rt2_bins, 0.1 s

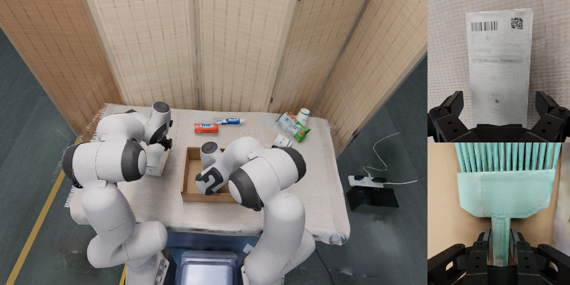R 387 -21 41, 0 -10 -100, -1 -100 10, 22. L 529 291 132, 3 23 -97, -15 -96 -23, 85. Camera -199 -33 1255, 57 2 -82, 6 -100 1

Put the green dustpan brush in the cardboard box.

0 128 127 127 127 128 128 254 128 130 125 128 128 128 1
